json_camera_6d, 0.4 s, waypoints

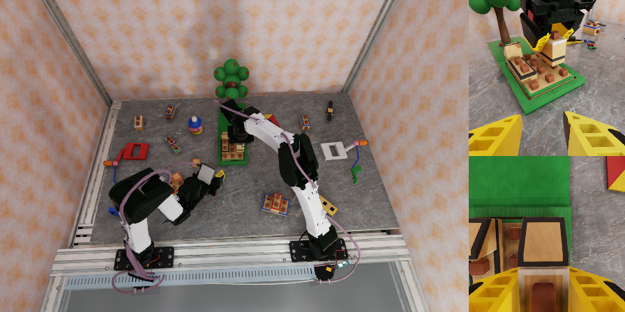R 24 -70 1088, 0 20 98, 100 -2 1, 31. L -72 58 1008, 49 -58 65, 86 43 -26, 36. Camera 956, 0 -52 -85
{"right": {"position": [0.024, -0.070, 1.088], "rotation": [-0.018, -0.979, 0.201, 1.000, -0.017, 0.008], "gripper": 0.031}, "left": {"position": [-0.072, 0.058, 1.008], "rotation": [0.131, -0.685, -0.717, 0.863, 0.435, -0.259], "gripper": 0.036}}

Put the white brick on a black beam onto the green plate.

{"right": {"position": [0.024, -0.068, 1.090], "rotation": [-0.016, -0.980, 0.198, 1.000, -0.014, 0.009], "gripper": 0.000}, "left": {"position": [-0.072, 0.058, 1.008], "rotation": [0.130, -0.685, -0.716, 0.864, 0.433, -0.258], "gripper": 0.037}}
